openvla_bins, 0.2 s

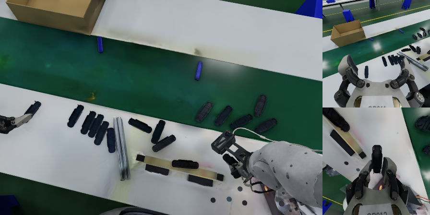R 238 184 925, -17 19 97, 73 -63 25, 27. L -397 -21 794, 57 -62 54, 81 55 -22, 126. Camera 975, 0 -38 -92

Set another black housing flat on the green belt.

122 121 131 127 127 126 24 128 128 128 128 128 128 255
